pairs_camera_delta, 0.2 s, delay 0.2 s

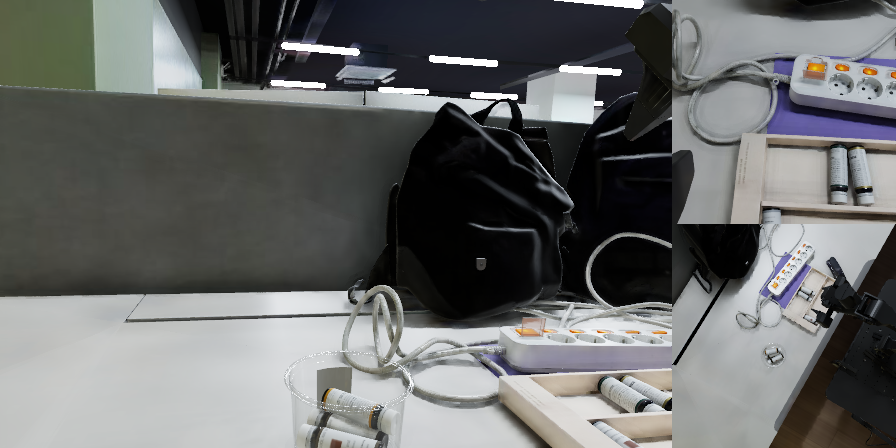R 297 -81 391, -19 61 77, 97 1 23, 86. Camera 261, 3 -99 -11

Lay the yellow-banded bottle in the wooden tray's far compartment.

position x=-73 y=+22 z=+36 rotation rx=-8.5 ry=-9.7 rz=-8.1
